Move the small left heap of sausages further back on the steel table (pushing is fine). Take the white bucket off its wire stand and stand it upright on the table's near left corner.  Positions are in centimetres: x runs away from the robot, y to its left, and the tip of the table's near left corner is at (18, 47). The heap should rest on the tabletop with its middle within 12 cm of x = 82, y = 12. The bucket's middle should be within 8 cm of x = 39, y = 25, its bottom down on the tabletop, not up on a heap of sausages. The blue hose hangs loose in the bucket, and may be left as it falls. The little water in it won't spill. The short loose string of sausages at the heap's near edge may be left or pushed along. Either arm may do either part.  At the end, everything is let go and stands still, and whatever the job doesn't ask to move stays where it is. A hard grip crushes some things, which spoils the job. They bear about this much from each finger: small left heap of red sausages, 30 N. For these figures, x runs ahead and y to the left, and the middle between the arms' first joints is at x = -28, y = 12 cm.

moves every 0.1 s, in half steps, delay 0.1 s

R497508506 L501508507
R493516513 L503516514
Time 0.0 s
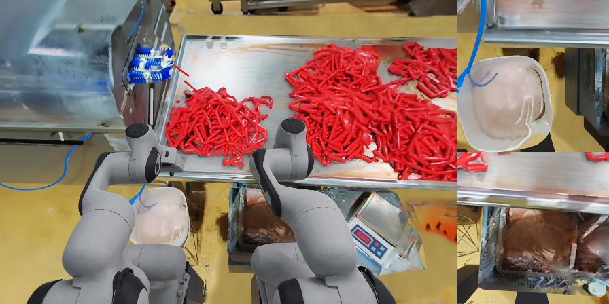C558 R544733368501600500600499502078e546648252 L429735366500600500600500500079e431648251

R486540531500500500491 L506540537
R478564548500500500491 L509562557
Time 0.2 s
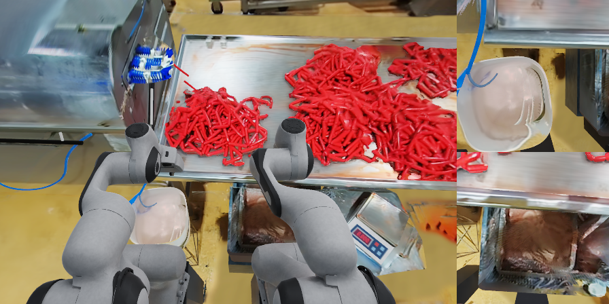C558 R544734369501600501600499502067e546647254 L429735367500600501600500500079e431648252

R466594568497500500492 L514592579
R455614582496502501492 L519612595
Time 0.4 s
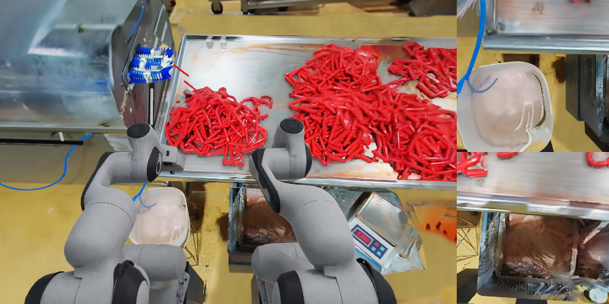C558 R543738373501600502600499503062e546645260 L430740371500600503600500500079e431645258

R448626592496502501487 L523624607494498500500
R447630599494502503495 L525630614493498499500
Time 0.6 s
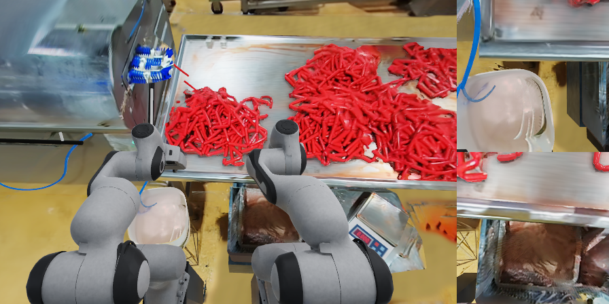C558 R541747378502600503600498503053e545643270 L430747377500600503600500499079e431643270

R445630603494502503486 L525632620493496499500
R447630605494504503495 L526632622493496499500
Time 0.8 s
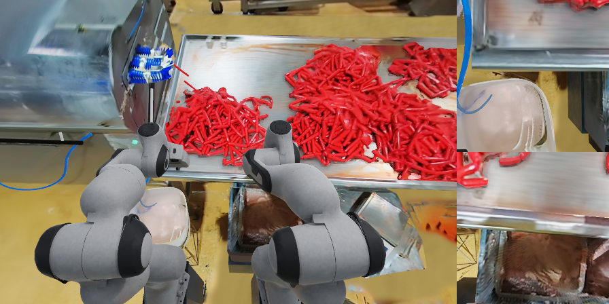C558 R538755384501600502600499503043e545642283 L432756385500600503600500499079e431642284

R447632605494504503486 L526632622494496500500
R447632605496504501495 L526632622496494499500
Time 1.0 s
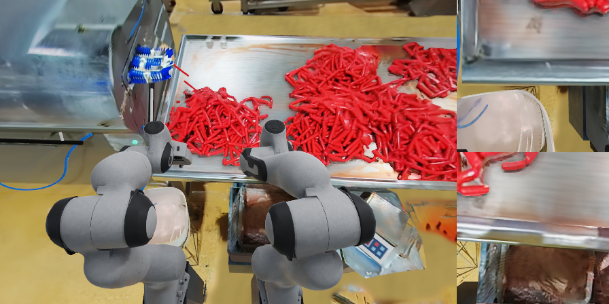C558 R534764391501600502600499503034e544642297 L433764392500600502600500499079e431643298

R448634606496504501486 L525632620496494499500
R448634606497502500495 L523632622496496499500
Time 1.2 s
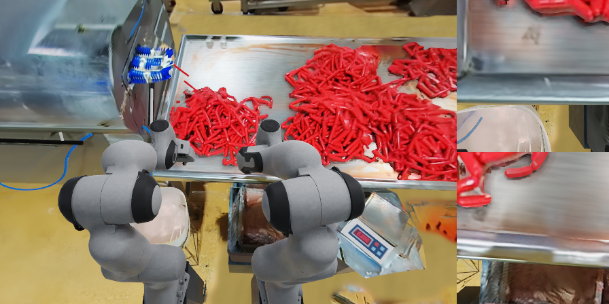C558 R531772398500600501600500502024e543645310 L434773400500600501600500499079e431646310

R451634606497502500486 L523634622
R451634606 L523634622
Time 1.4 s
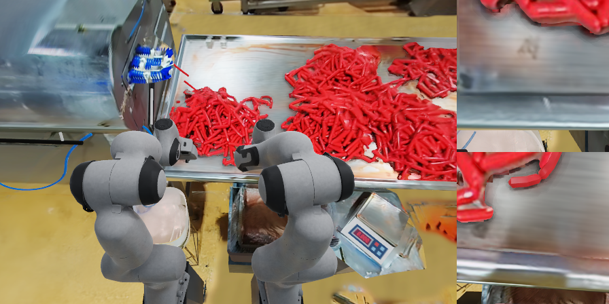C558 R528781405499600501600501502014e542650321 L435781408500600500600500499079e432651322

R454624598499502499493 L522626612
R458614591 L520616602
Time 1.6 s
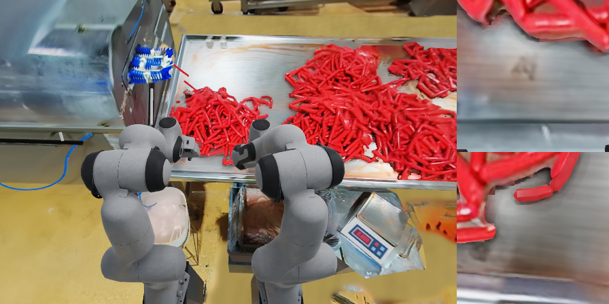C558 R525789411499600500600501501006e540656331 L437789415501600500600499499079e432657332

R469590571500500497494 L516590581
R479566555 L512568562
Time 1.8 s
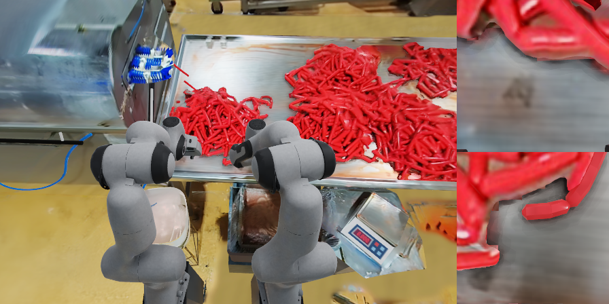C558 R522796416499600499600501501000e539662338 L438796421501600499600499499079e433663339

R489542537 L509542540
R494522523 L506524525
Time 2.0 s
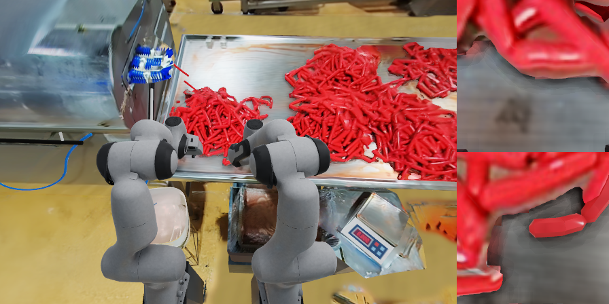C558 R521800419499600499600501502000e538665342 L438800424501600499600499499079e433666343

R497512514 L506514514
R499508507 L504510510
